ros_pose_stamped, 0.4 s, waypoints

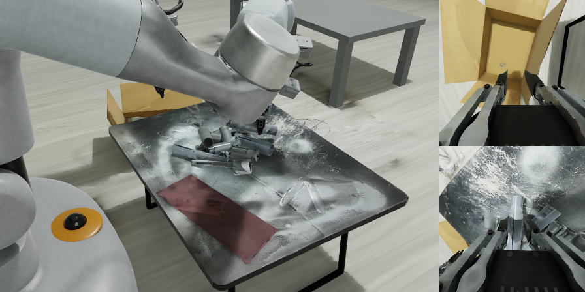R 581 67 296, 9 17 -98, -51 -84 -19, 28. L 505 492 235, 14 8 -99, -10 -99 -9, 35. Camera 28 -651 823, 44 72 -54, 85 -52 0
right_pose: {position: {x: 0.5814, y: 0.0669, z: 0.2957}, orientation: {x: -0.959, y: 0.266, z: -0.022, w: 0.095}}
right_gripper: {position: 0.0276}
left_pose: {position: {x: 0.5049, y: 0.4922, z: 0.2350}, orientation: {x: -0.995, y: 0.054, z: -0.066, w: 0.043}}
left_gripper: {position: 0.0346}

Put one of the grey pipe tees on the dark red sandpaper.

right_pose: {position: {x: 0.5862, y: 0.0683, z: 0.3506}, orientation: {x: -0.958, y: 0.268, z: -0.025, w: 0.098}}
right_gripper: {position: 0.0090}
left_pose: {position: {x: 0.5220, y: 0.4352, z: 0.3068}, orientation: {x: -0.996, y: 0.081, z: -0.046, w: 0.017}}
left_gripper: {position: 0.0353}
